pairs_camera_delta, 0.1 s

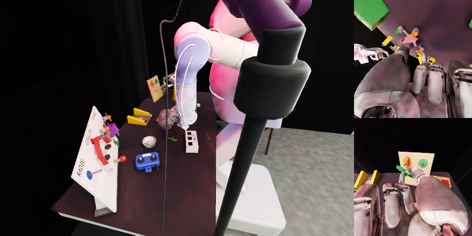R -100 -291 1194, -100 1 -3, -2 -96 29, 13, tips -47 -78 196, -45 -99 196, -28 -75 101, -8 -76 93, 11 -84 84. L -55 18 922, 5 35 94, -98 20 -2, 35, tips -49 73 196, -48 119 196, -28 79 96, -7 80 91, 13 87 82. Camera 597, 0 -83 -55

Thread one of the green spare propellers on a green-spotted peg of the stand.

R: position x=-2 y=-1 z=+5 rotation rx=-2.4 ry=+2.2 rz=+0.9 grip=-7 thumb thumb_x=+0 thumb_y=+1 thumb_z=+0 index index_x=+0 index_y=+0 index_z=+0 | L: position x=+2 y=-2 z=+3 rotation rx=-0.5 ry=+0.7 rz=+1.6 grip=-1
